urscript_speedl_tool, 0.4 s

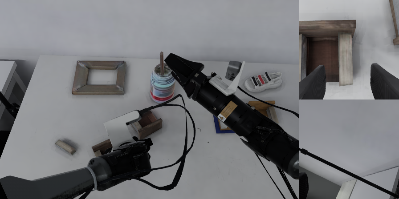R 54 431 374, -73 -12 68, 21 90 38, 84. L -74 687 291, -21 87 44, 89 -1 45, 41. Camera 762, 0 83 56, 100 0 0

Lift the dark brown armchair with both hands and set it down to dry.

speedl(in_tool([0.002, 0.004, -0.001, -0.02, 0.00, 0.00]), a=5) # right
rq_move(12) # right
speedl(in_tool([-0.001, 0.000, 0.000, 0.01, 0.00, 0.00]), a=5) # left
rq_move(139) # left
